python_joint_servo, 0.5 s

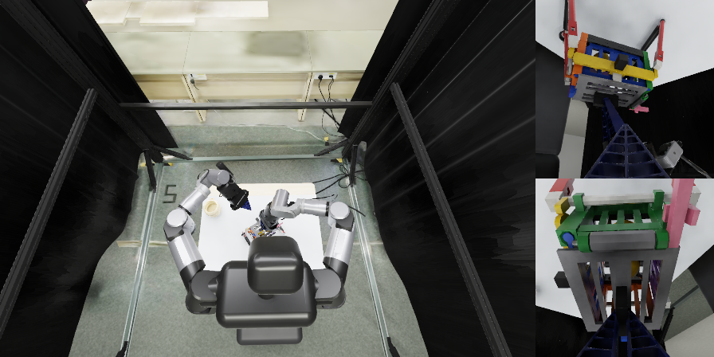R joints -84 -43 81 -99 85 -62 -140, 290 14 235, -14 24 -96, -85 -53 -1, 10. L joints -77 50 -65 -66 121 85 3, 377 82 310, -32 -48 -81, 84 -54 -1, 0. Camera 40 -1 1440, 42 -1 -91, -2 -100 1
right.servo_j([-1.465, -0.744, 1.406, -1.734, 1.485, -1.085, -2.446])
right.gripper.move(0.010)
left.servo_j([-1.345, 0.881, -1.127, -1.152, 2.120, 1.482, 0.059])
left.gripper.move(0.000)

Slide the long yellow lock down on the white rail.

right.servo_j([-1.466, -0.726, 1.413, -1.739, 1.499, -1.080, -2.422])
right.gripper.move(0.000)
left.servo_j([-1.345, 0.881, -1.127, -1.153, 2.120, 1.482, 0.059])
